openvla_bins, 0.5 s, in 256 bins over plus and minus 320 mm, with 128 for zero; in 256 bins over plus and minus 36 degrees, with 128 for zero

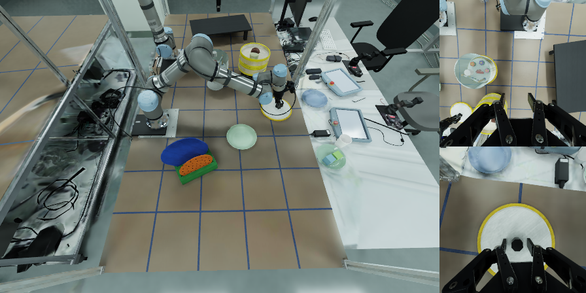R 420 -300 1258, 25 44 86, 16 86 -49, 54. L -10 -924 1165, 0 49 87, -7 -87 49, 57. Camera 998, -1 -49 -87

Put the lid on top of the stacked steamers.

128 128 128 128 129 127 1 128 128 128 128 128 128 166
